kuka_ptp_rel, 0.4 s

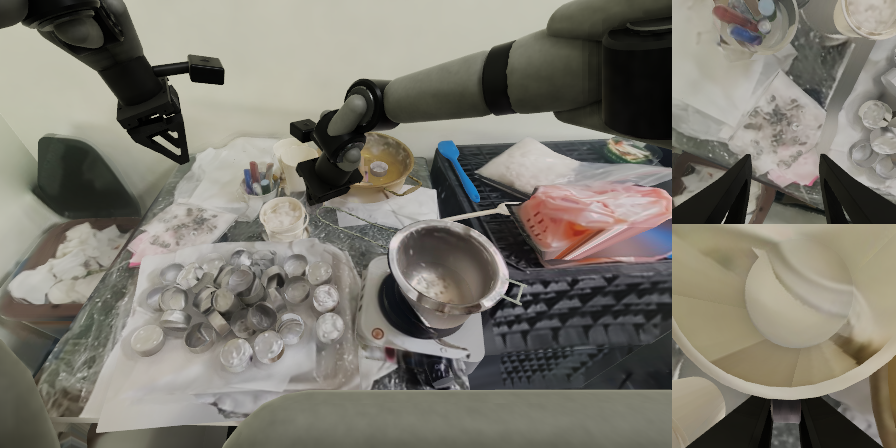R joints -85 4 -92 -65 115 36 10, 533 99 38, 26 36 -89, 61 -78 -14, 14. L joints -77 70 -62 -102 20 42 -73, 495 295 172, 9 -18 -98, -92 -39 -1, 43. Torso joints 280. Base. Camera 64 61 450, 70 0 -72, 0 -100 0

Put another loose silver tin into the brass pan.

R: PTP_REL {A1 -7.30, A2 6.18, A3 -0.49, A4 -7.81, A5 5.30, A6 1.12, A7 0.44}
R: GRIP(12.8)
L: GRIP(42.9)
